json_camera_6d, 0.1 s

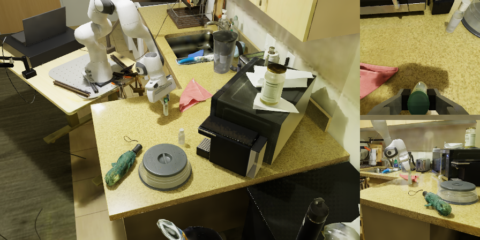R -84 -112 1926, 27 86 44, -64 50 -59, 23. Camera 1240, 0 -77 -64
{"arm": {"position": [-0.084, -0.112, 1.926], "rotation": [0.723, 0.121, -0.680, -0.638, 0.496, -0.590], "gripper": 0.023}}

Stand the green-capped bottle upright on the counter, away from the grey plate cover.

{"arm": {"position": [-0.085, -0.111, 1.926], "rotation": [0.723, 0.115, -0.682, -0.638, 0.492, -0.593], "gripper": 0.049}}
